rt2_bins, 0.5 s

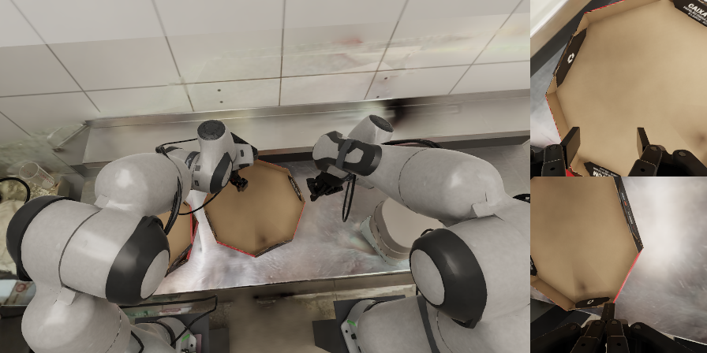R 390 -179 244, -16 38 -91, -2 -93 -38, 1. L 477 85 204, 2 -6 -100, -67 -74 3, 63. Camera 28 1 1213, 42 -3 -91, -8 -100 -1

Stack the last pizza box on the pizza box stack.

0 133 156 128 129 128 127 255 140 158 126 130 132 154 76
